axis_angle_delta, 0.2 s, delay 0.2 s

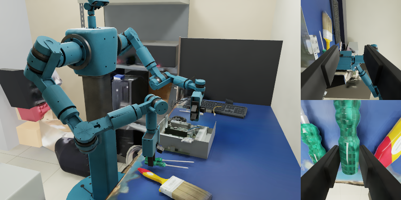R 446 -286 37, 1 0 -100, 8 -100 0, 25. L 586 -56 197, 6 -100 -4, -1 -4 100, 36. Camera 753 -1146 671, -32 88 -34, 94 34 0

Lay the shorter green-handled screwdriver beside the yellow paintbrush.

right position: -0.2 -0.1 -1.6; rotation: -0.01 -1.00 0.07 1.4; gripper: 3.9
left position: 0.0 0.0 -0.1; gripper: 2.7
